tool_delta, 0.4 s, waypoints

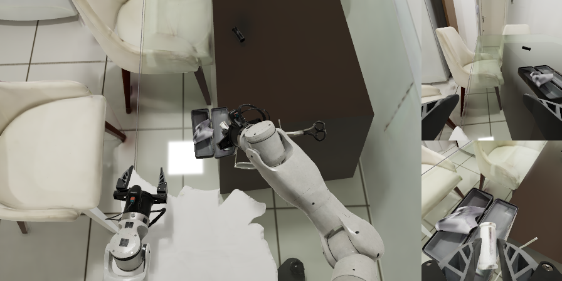R 31 1088 511, -37 76 54, 83 1 56, 20. L -211 1076 374, 9 29 95, 100 0 -10, 82. Camera 1181, -2 92 40, 100 2 0

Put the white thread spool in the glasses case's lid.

R528523568486500515489
